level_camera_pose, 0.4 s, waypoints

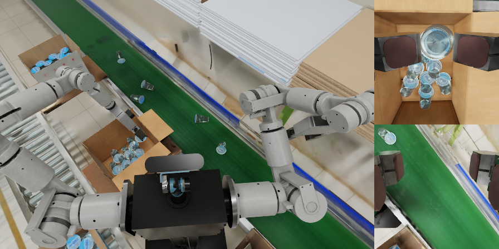R 452 874 489, -1 95 30, 100 0 4, 101. L -269 1015 611, 21 97 13, 65 -4 -76, 7. Camera 1313, -1 84 54, 100 2 0
R613718372499595530600500504101 L433754403521597513565496424007

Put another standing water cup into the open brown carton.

L434790414517597515567499426000
